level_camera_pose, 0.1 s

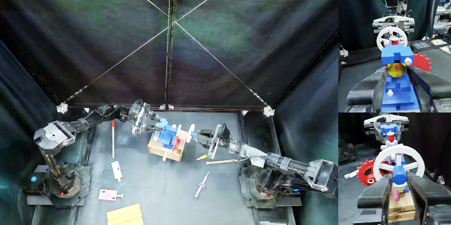R 145 982 391, -92 12 37, 37 3 93, 19. L 0 979 433, 95 0 -30, -30 0 -95, 27. Camera 1231, 3 89 45, 100 -3 0
R536745348408512537537503593019 L500745358595500470470500405027

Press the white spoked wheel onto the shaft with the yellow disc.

R533745348404499529529499596008 L500745358595500470470499405016
